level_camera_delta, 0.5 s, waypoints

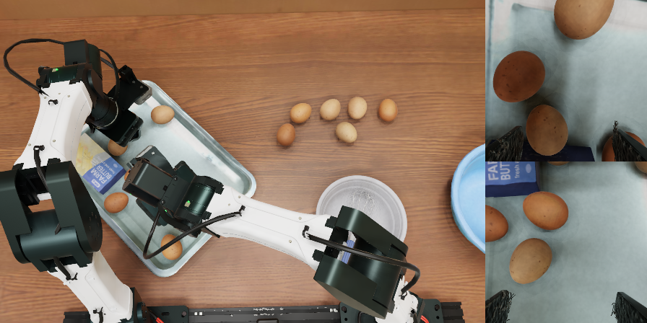R -165 799 227, -38 84 40, 72 0 69, 65. L -260 810 365, 11 98 13, 81 -1 -59, 60. Camera 898, -1 94 34, 100 1 0

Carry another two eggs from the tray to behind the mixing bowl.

R469511486500503500501 L473498492501504500501
